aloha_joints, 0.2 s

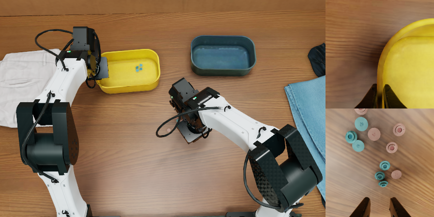R joints 34 108 69 -53 2 2, 274 -76 37, 0 -4 -100, 52 -85 3, 18. L joints -1 123 90 -36 -2 -6, 490 242 51, 38 3 -93, 8 -100 0, 4. Camera 31 29 905, 35 -1 -94, -3 -100 0
[-0.024, 2.141, 1.568, -0.622, -0.041, -0.096, 0.05, 0.599, 1.883, 1.206, -0.917, 0.028, 0.033, 0.21]

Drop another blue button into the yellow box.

[-0.024, 2.141, 1.568, -0.622, -0.041, -0.096, 0.01, 0.590, 1.895, 1.196, -0.900, 0.011, 0.017, 0.19]
